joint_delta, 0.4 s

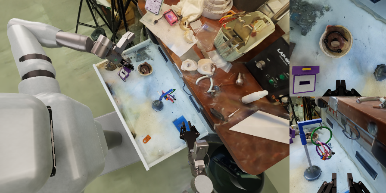R joints 23 45 -36 -86 32 3 52, 453 -78 187, 24 91 -34, 97 -26 0, 20. L joints 45 63 -21 -133 -129 19 57, 301 314 132, 43 -13 -89, 51 -78 36, 0. Camera 244 -56 924, 8 23 -97, 94 -34 0

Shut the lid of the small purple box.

R500500500500500500500501 L490571518503490506574500
